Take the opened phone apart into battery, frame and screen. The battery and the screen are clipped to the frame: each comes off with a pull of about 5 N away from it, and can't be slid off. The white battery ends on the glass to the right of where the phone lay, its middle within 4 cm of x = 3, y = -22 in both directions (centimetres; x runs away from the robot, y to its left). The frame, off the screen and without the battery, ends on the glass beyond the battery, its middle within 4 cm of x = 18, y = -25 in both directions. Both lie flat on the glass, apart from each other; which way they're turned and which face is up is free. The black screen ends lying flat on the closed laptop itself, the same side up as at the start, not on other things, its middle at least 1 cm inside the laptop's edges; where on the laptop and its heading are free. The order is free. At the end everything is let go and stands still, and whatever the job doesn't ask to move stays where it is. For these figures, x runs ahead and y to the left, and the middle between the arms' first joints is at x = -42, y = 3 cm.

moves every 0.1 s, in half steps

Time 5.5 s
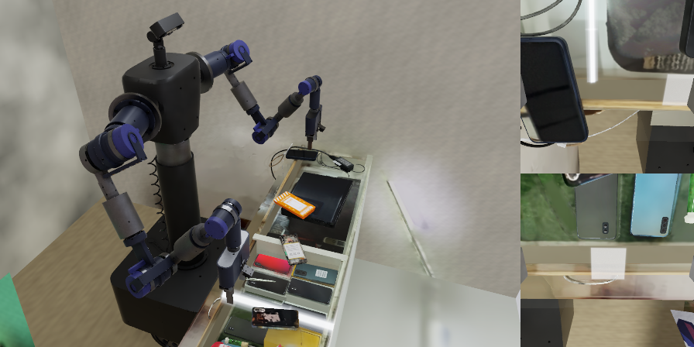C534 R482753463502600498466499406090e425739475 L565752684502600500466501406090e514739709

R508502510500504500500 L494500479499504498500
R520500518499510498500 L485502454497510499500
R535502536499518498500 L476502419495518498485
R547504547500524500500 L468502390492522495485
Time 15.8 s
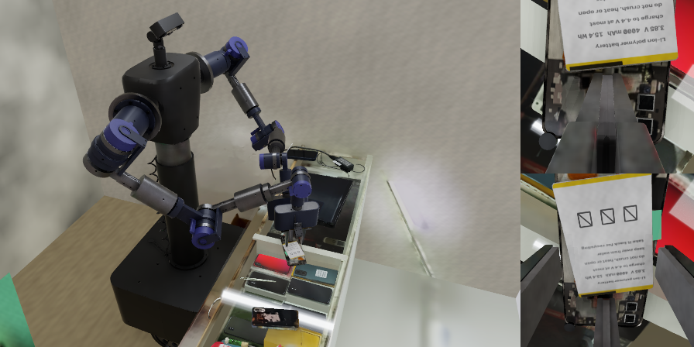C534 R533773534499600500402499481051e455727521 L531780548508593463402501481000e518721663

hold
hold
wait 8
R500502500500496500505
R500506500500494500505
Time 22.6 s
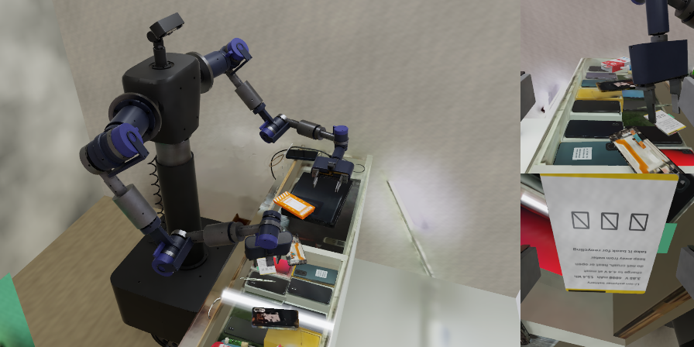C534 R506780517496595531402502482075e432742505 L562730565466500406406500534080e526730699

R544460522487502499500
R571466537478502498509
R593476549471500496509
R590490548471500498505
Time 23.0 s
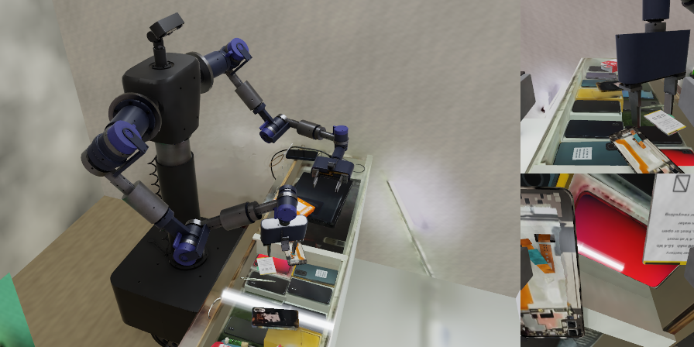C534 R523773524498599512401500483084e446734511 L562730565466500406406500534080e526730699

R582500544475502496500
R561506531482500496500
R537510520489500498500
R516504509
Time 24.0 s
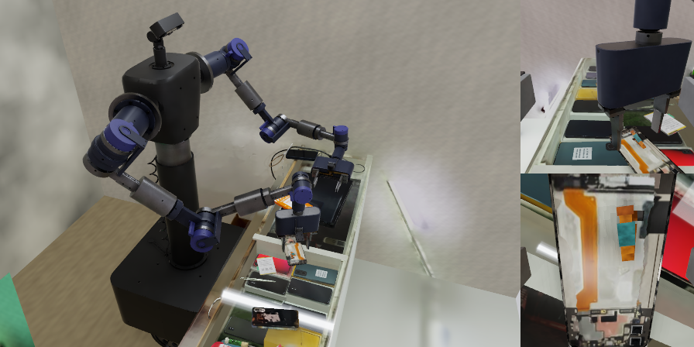C534 R534776532500600500401500484086e454728518 L562730565466500406406500534080e526730699

R499532513
R498530507
R499524503
R500516500
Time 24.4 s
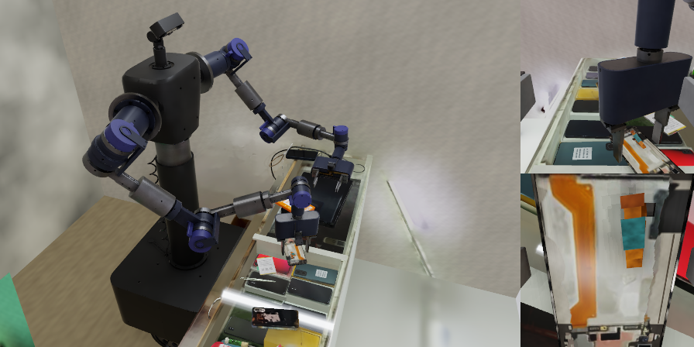C534 R534782533500600500401500485086e453729518 L562730565466500406406500534080e526730699

R500510500
R500504500500502500473
R500500500500502500473e504498492
R500500500501500502488e503498490
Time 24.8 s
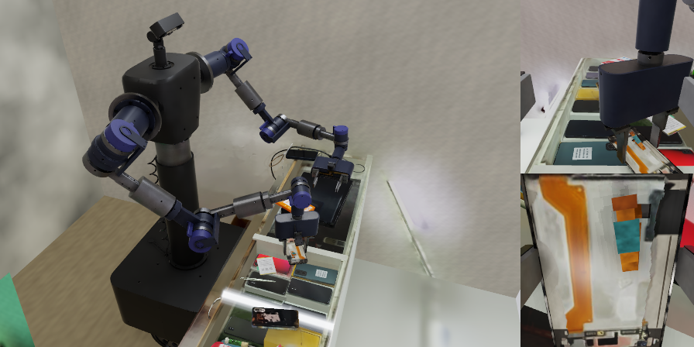C534 R534783534500600500401500485071e452730518 L562730565466500406406500534080e526730699

R499502498501500502488
R500500500500500500488
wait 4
R500492500
R500484500
R503468501504500499490
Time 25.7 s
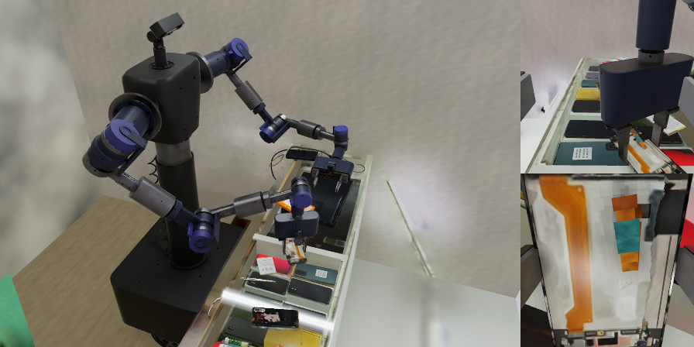C534 R533781534499600501401499485071e453729518 L562730565466500406406500534080e526730699

R503456503508502499490
R510448505526508497490
R517442506545512494490
R520442508557514494490
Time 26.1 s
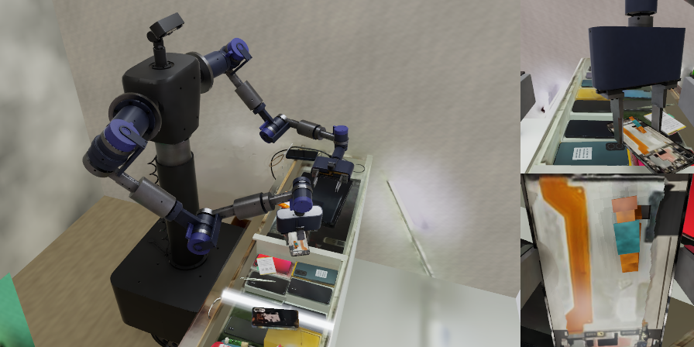C534 R537769535504597525400506492071e455728515 L562730565466500406406500534080e526730699

R522440509564516495490
R522438509564516495490 L496500495
R523436511566516493490 L494496489
R523436511567518492490 L488492479
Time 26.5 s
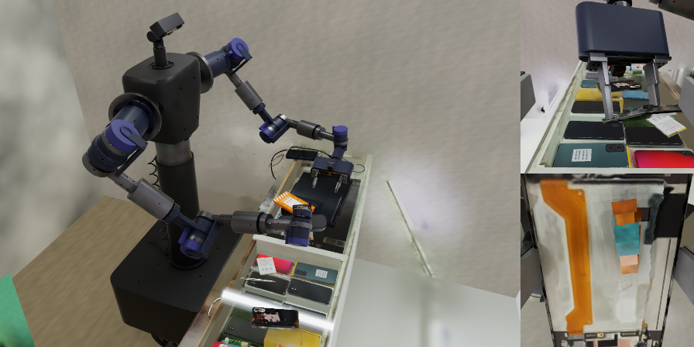C534 R541755537513573567401510509071e454728513 L561729563466500406406500534080e526730698

R522438509566518493490 L483490470
R522436509566516493490 L480488469
R522436509566516493490 L482488468
R524436506564516493490 L482488468
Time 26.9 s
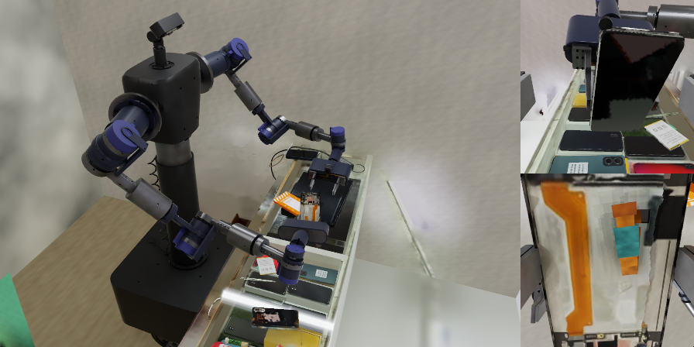C534 R546742538527532591404507526071e453728513 L558727557466500406406500534080e525730694

R522436509564514493490 L481488466
R517452506547512495490 L487492475
R510468505533508496490 L490494485
R505482502516502498490 L495496493
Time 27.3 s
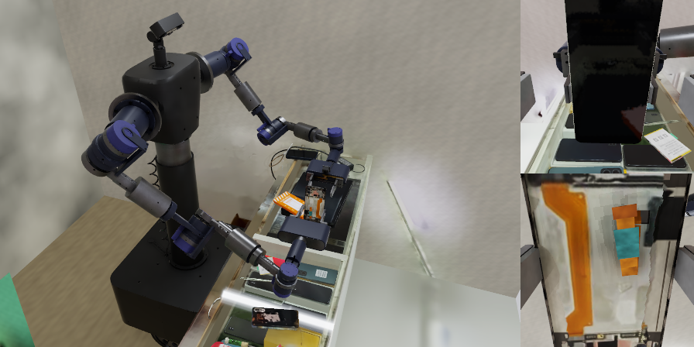C534 R549734540535501594406500535071e452728517 L555725552466500406406500534080e524730691

R502494499
hold
hold
R500496500
R501496502
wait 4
L496500489
L490502480
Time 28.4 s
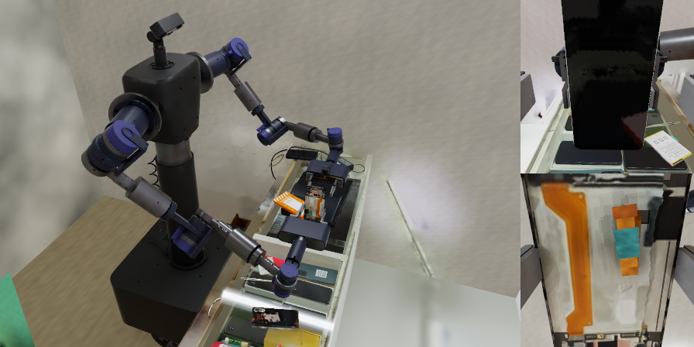C534 R549733540535500594406499535071e453728517 L554725551466500406406500534080e524730690

L483500466
L481502456498498501500
L484500461
L488500473
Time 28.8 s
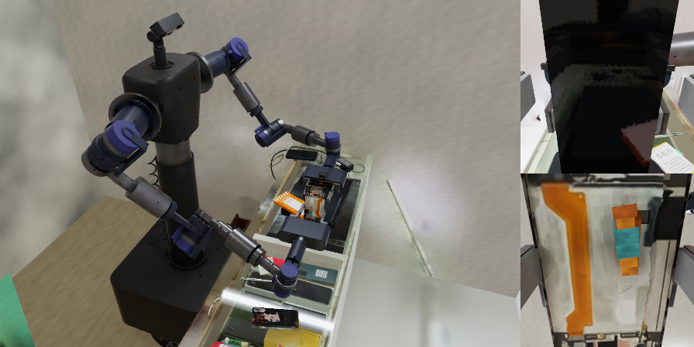C534 R549733540535500594406499535071e453728517 L551725543466499406406499534080e522730685

L494500485
L498500494
hold
hold
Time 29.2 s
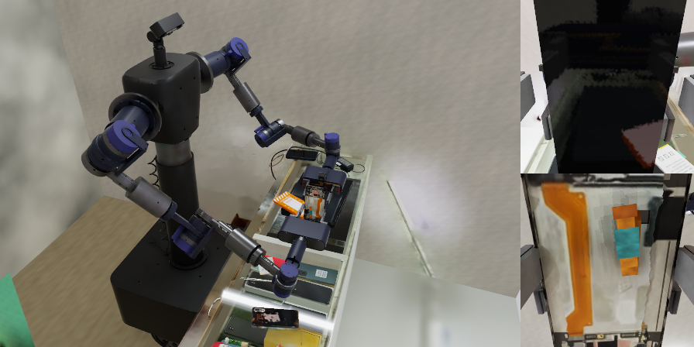C534 R549733540535500594406499535071e453728517 L550725541466499406406500534080e522729684

hold
hold
hold
L499500498
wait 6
L500500500500500500478
L500500500500500500478
L500500500500500500489
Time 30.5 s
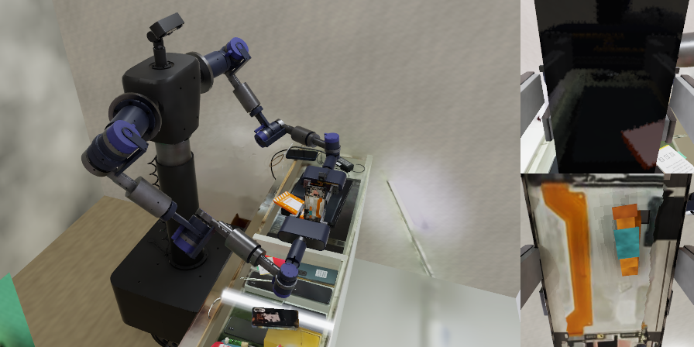C534 R549733540534500594406500534071e453728517 L550725541466499406406500534070e522729683

L500500500500500500490
L500500500500500500490
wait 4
L501500502
L502500506
L503500509
L505500513
L508500521
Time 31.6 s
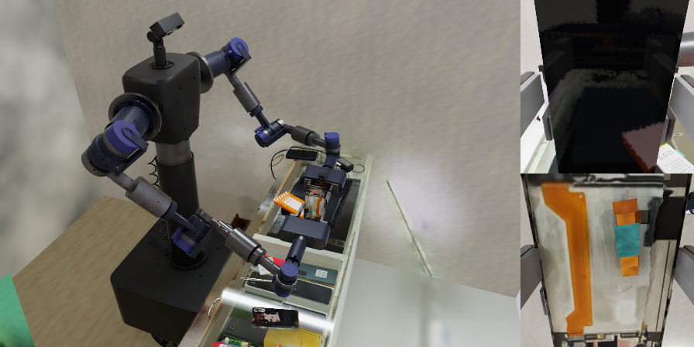C534 R549733541534500594406500534071e453728517 L551725543466500406406500534070e522729685

L510500528
L516500539
L517500545
L514502538
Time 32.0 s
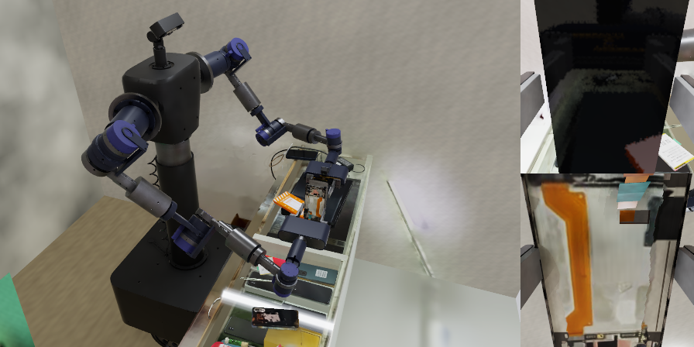C534 R549733540534500594406500534071e453728517 L554725551467500406406501533070e523731690

L510502526
L505500513
hold
hold
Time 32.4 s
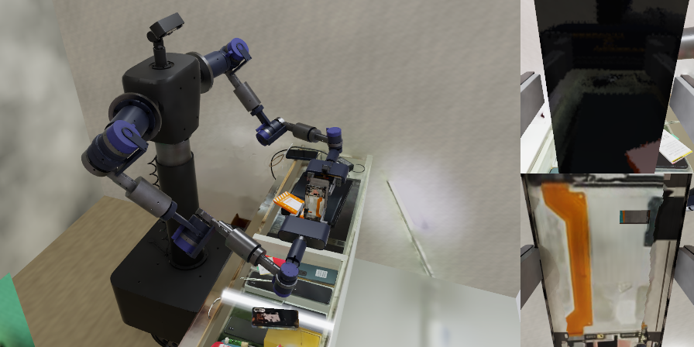C534 R549733540534500594406500534071e453728517 L555725553467500406406501533070e523731692

hold
hold
hold
R497512486488500502490
R494524472476498505490
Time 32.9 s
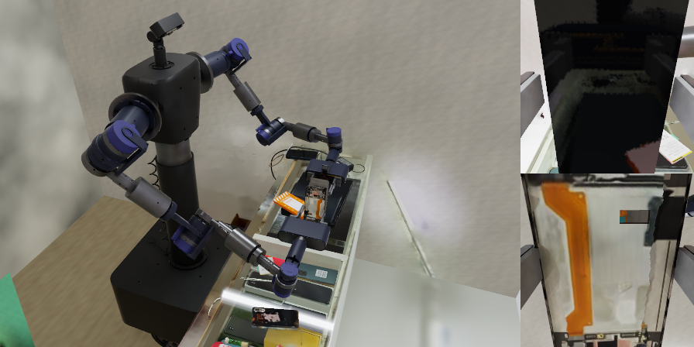C534 R549735538534506594406500534071e453728515 L555725553467500406406501533070e523731692

R490542450455494510490 L500500500501500504490
R488556432439492514490 L500502500502500506490
R488562421433492514490 L501504504508500523490
R488566421433492516490 L502506506515500541490
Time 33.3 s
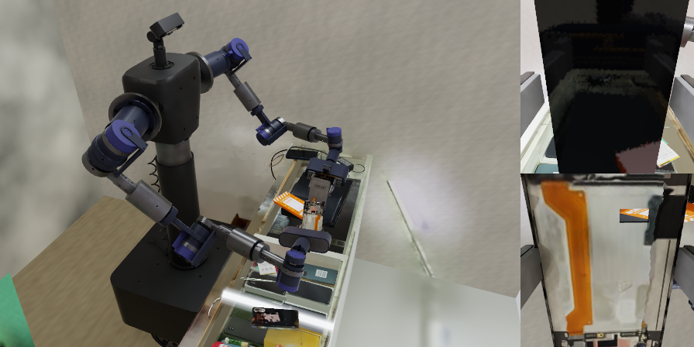C534 R546747525526549583404504527071e455727505 L555725554467499406407486533070e523731693

R487564419431490515490 L505510507519500553490
R485562420431490515490 L503510508522502558490
R485562420431492515490 L503510508522502560490
R487562418431492515490 L505510507523500562490
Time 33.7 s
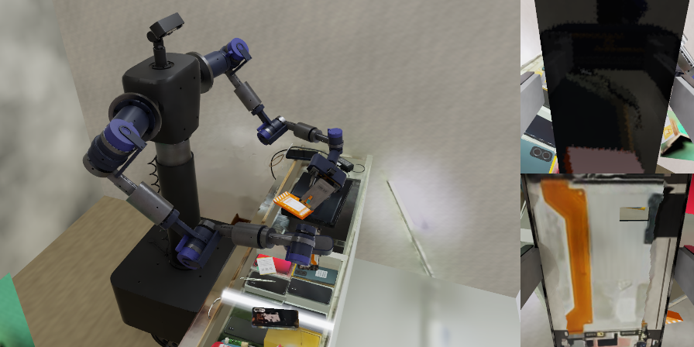C534 R543761508512586549402504517071e457725497 L556728555466500406424442528070e524731694

R487562419433490516490 L505510507522500560490
R485560420433490516490 L505512507522500560490
R488560434445492512490 L505512509522500560490e496502501
R490562450457494510490 L503510509522500560490e496504500
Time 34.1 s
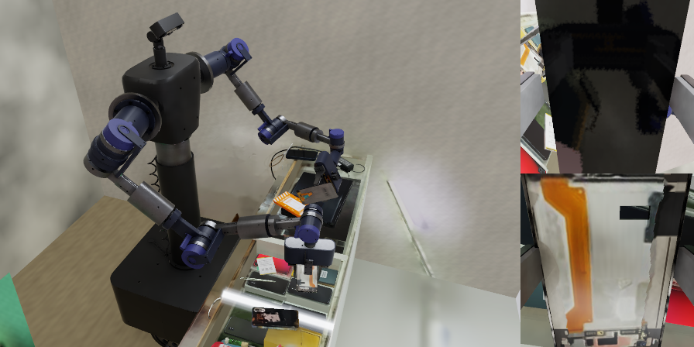C534 R541773494502599511401501511071e458724495 L557730557466500406454413517070e525730696

R495556474476498505490 L505510509522500560490
R498546494 L503512508522500558490
R497530499 L502508506517500545490
R500514500 L501504504511500530490
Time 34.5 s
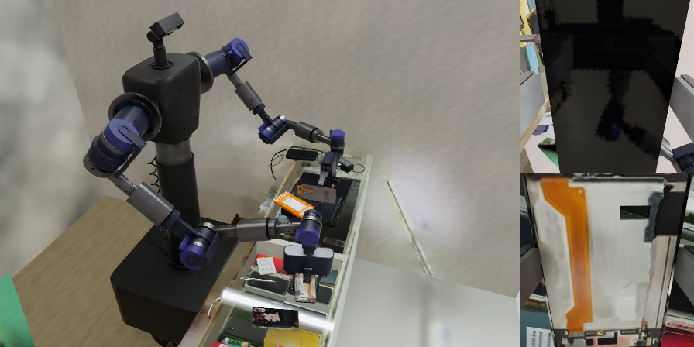C534 R540782490500600500400500510071e456726496 L557731558465500406493400503070e526730697

R500506500500498500514 L501502502505500513490
R500500500500498500514
R500500500500500500505
hold
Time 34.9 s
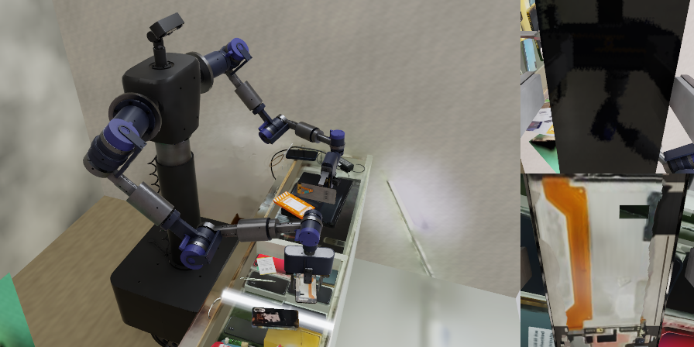C534 R540782490500600500400500509085e456726496 L557731559465500406499400500070e526730697

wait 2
R500486500
R501474502
R502454523505494483500
R503438544508490469500
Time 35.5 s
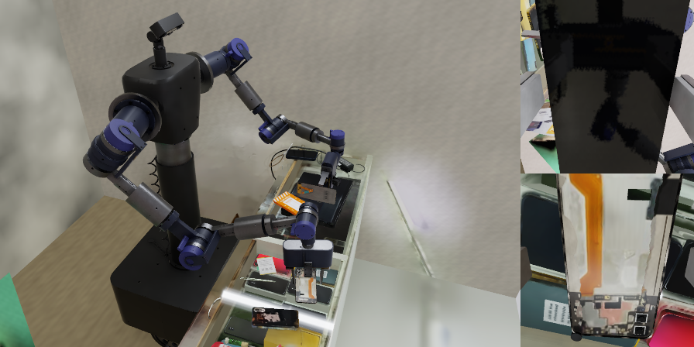C534 R541776491506600501400506508085e455727496 L557731559465500406499400500070e526730697

R500436570514484450500
R500440592517476436500
R500434598517476430500
R498438599519476431500
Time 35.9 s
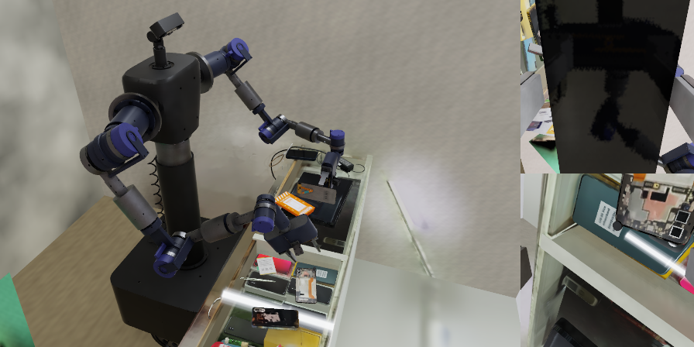C534 R542760512552583519416554494085e430742503 L557731559465500406499400500070e526730697

R494444598520474433500
R496442598519476431500
R498436599519478431500e370522546
R496432599522476432500e387512535
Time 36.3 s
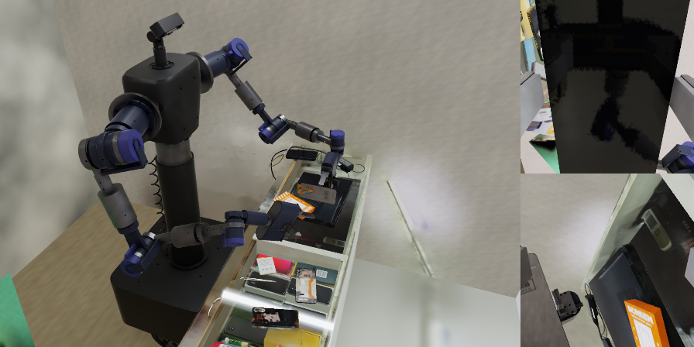C534 R543744534581541542458590491085e402750510 L557731559465500406499400500070e526730697

R496438598521476435500
R495442591519478437500
R500460570516486458500
R502476552513492478500
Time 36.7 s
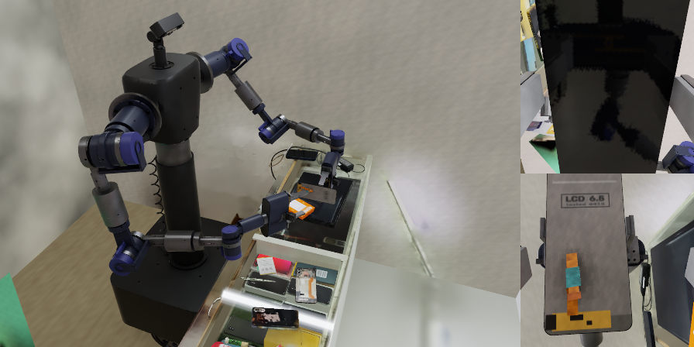C534 R542734551583504556497600498085e392750513 L557731559465500406499400500070e526730697

R505488532505496490500
R506496515
R502500506
hold
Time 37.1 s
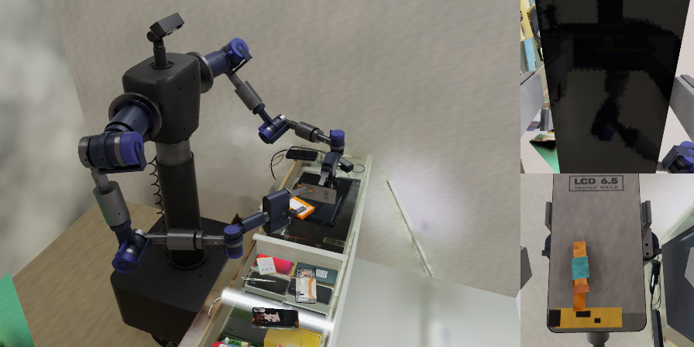C534 R543733554582500557500600500085e393750515 L557731559465500406499400500070e526730697

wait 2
R502498506
R504494511
R505492519499502498500
R507490525
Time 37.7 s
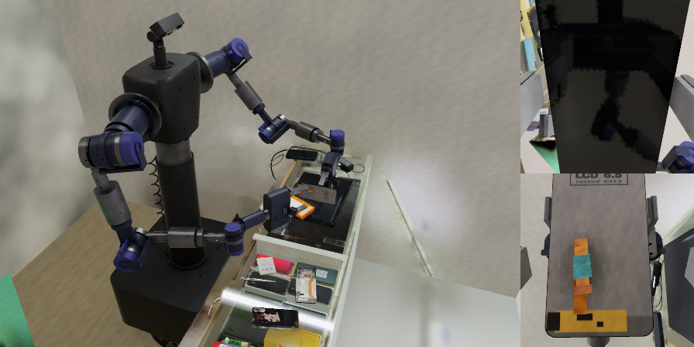C534 R544733557583500556500600500085e393750517 L557731559465500406499400500070e526730697

R506492523499502498500
R506496517
R505498513
R503498509
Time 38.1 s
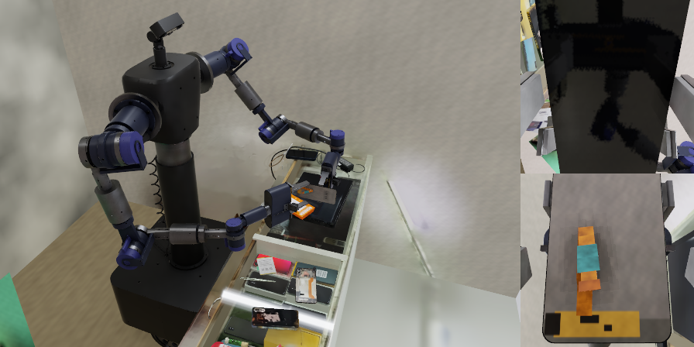C534 R545731561583500555501600500085e394750520 L557731559465500406499400500070e526730697

R501500504500500500474
R501500502500500500474
R500500500500500500489
R500500500500500500489
R500500500500500500489
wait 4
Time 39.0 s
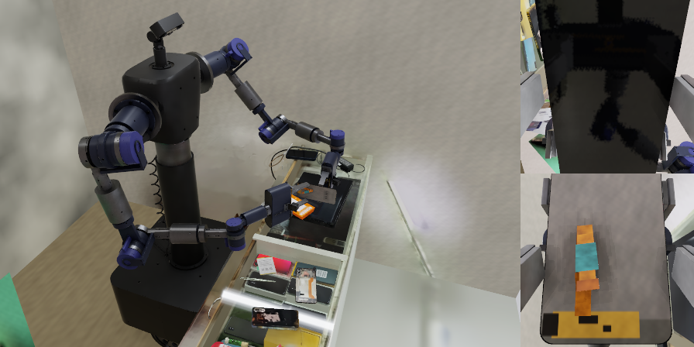C534 R545731561583500555501600500070e394750520 L557731559465500406499400500070e526730697

L502500499500500500520
L502502499500500500520
L500500500500500500507
hold
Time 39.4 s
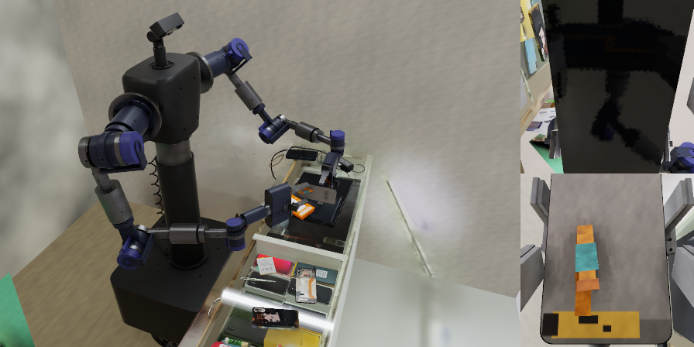C534 R545731561583500555501600500070e394750520 L557732559465500406499400500089e526730697

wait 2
L506500511
L512498521
L527496539506500498500
L538494552511500496500
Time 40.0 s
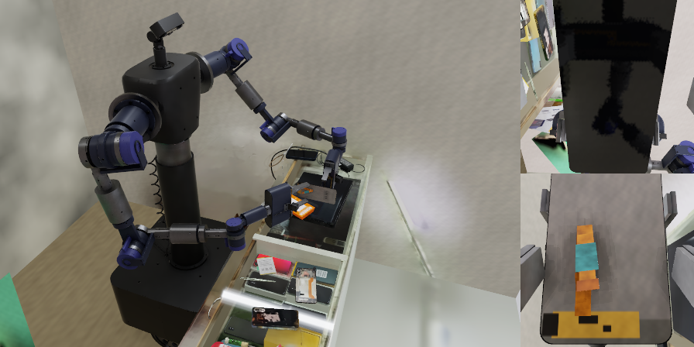C534 R545731561583500555501600500070e394750520 L561732565466503406499400497089e529727701

R502504510493496498490 L551494556534500487500
R501508521484494497490 L559492557553500481500
R504520550463484497490 L568488558562500473500
R506534573443476496490 L573488558570500470500e589388499
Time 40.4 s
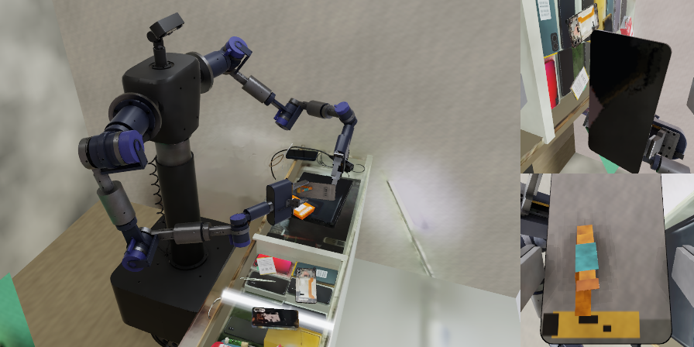C534 R546735569578510561503598480070e400750516 L574731577469545416486411458089e545711709

R509536582431472493490 L574484560570502470500e578384469
R510536586430472494490 L573480558568500471500
R511536588427470493490 L568484575565500474500
R509536588427470493490 L566484586557502477500
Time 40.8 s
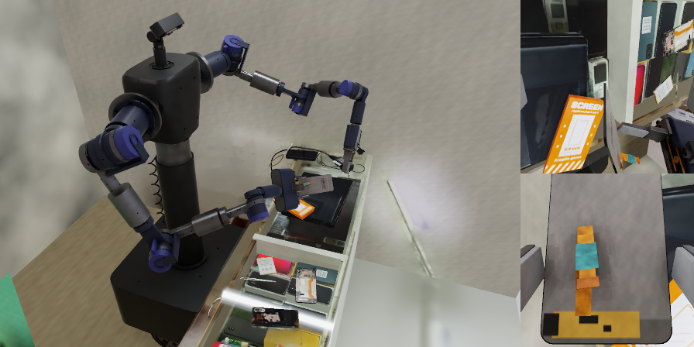C534 R547743585567538564515578439070e418748512 L586729589479581445472441424089e557690702

R510536586428472495490 L561486597552500479500
R511530588430470494490 L555494608550500479500
R510532590427468493490 L556494610548500480500e508462482
R511532588427470493490 L553492604545500483500e505472479
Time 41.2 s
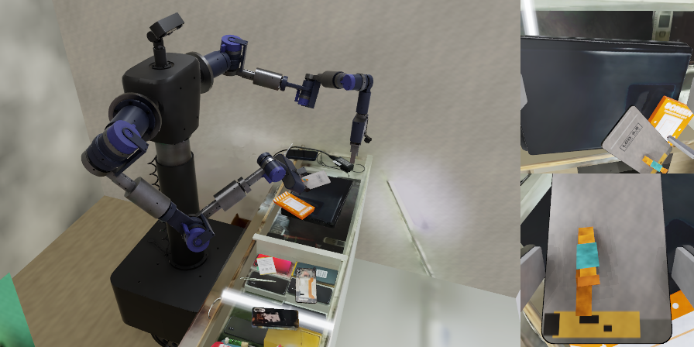C534 R549752604555568549534536413070e442737520 L599728613493598481466480408089e561677698

R518536583440474493490 L538496580534500487500
R521540580451478495490 L526496554524500491500
R526550563473488497490 L514498527511500496500
R529562545489496498490e523466534 L504498505
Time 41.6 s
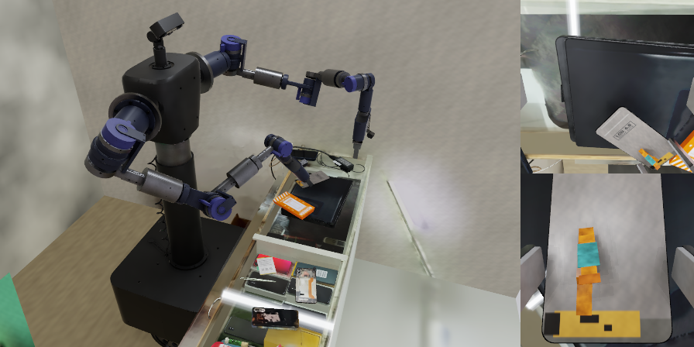C534 R553764622551580531549502413070e456723535 L604727625499600500465500406089e561673696

R518560525e514484514
R511542513
R504530505
R500516500
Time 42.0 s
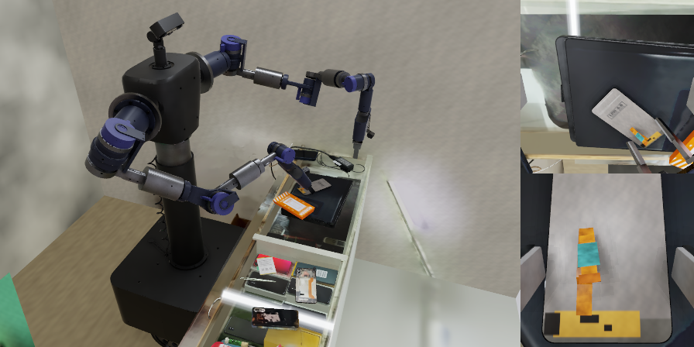C534 R556773623551581529549500413070e457722537 L604727625499600500465500406089e561673696

R500504500500500500515
R500500500500500500516
R500500500500500500506e509496490
Re507496491
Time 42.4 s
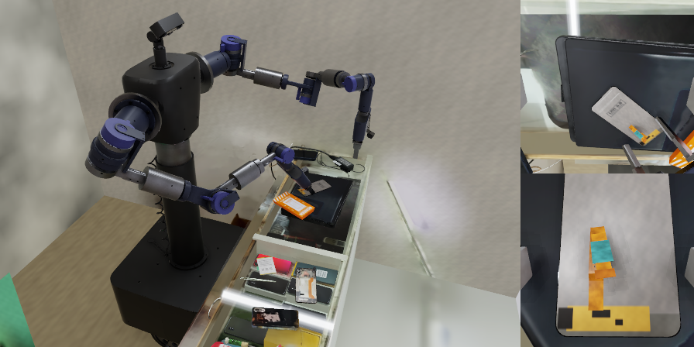C534 R555773625551581530550501413084e457721537 L604727625499600500465500406089e561673696

hold
hold
hold
hold
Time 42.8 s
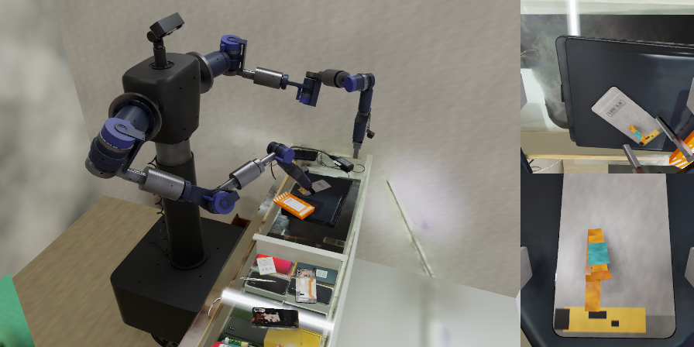C534 R555773625551581530550501413084e458721536 L604727625499600500465500406089e561673696

R497490499
R495480498
R485460488
R475446479
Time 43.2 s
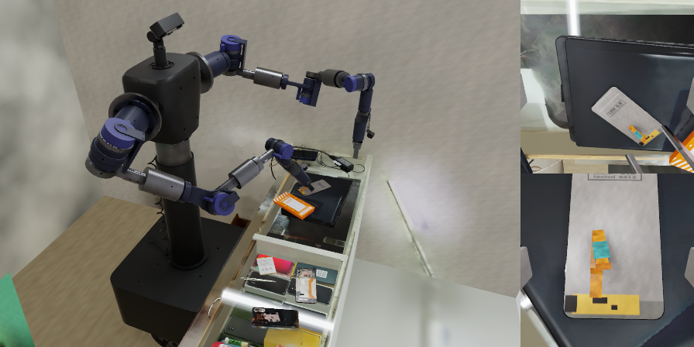C534 R553766623551581530550500413084e458722534 L604727625499600500465500406089e561673696

R468440471
R463438465
R470454471
R480470480e509500473
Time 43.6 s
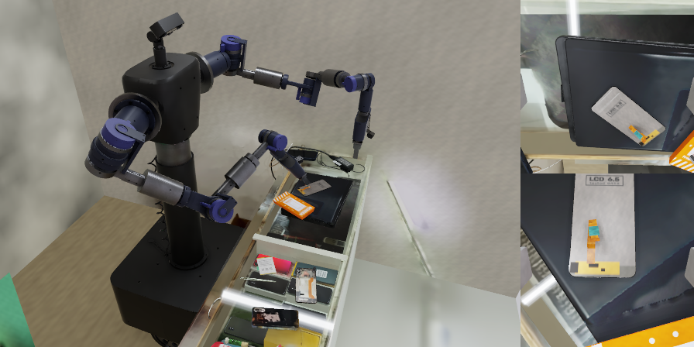C534 R547755618552580530550500413084e458724529 L604727625499600500465500406089e561673696

R490486491e508498482
R499498496
hold
hold
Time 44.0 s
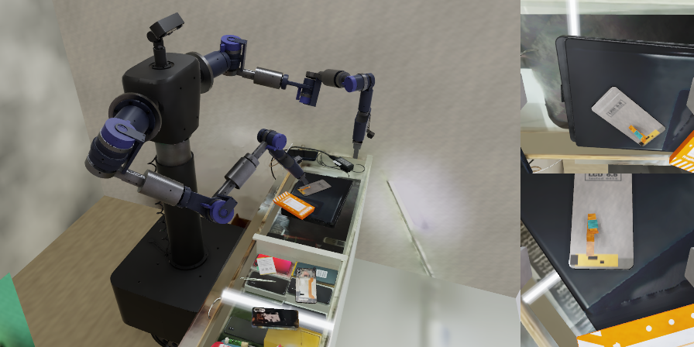C534 R545754616551581530550501413084e459724527 L604727625499600500465500406089e561673696

hold
hold
hold
hold
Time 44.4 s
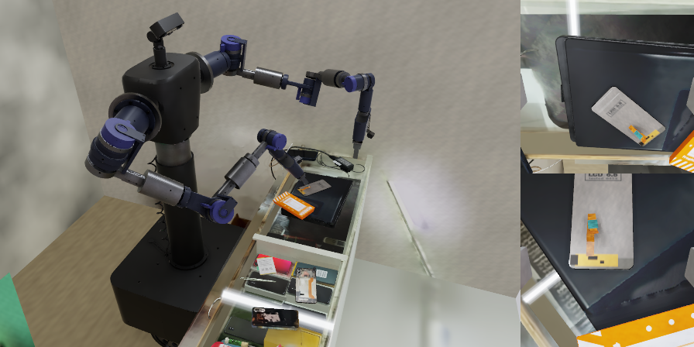C534 R545754616551581530550501413084e459724527 L604727625499600500465500406089e561673696

hold
hold
hold
hold
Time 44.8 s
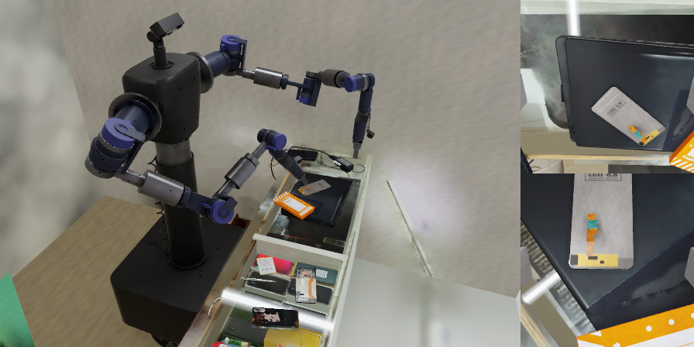C534 R545754616551581530550501413084e459724527 L604727625499600500465500406089e561673696

hold
hold
hold
hold
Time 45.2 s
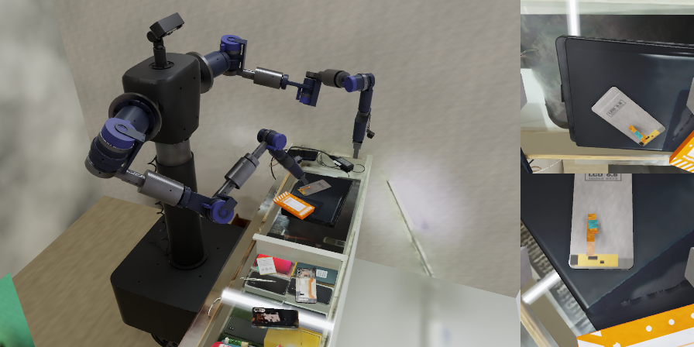C534 R545754616551581530550501413084e459724527 L604727625499600500465500406089e561673696

done
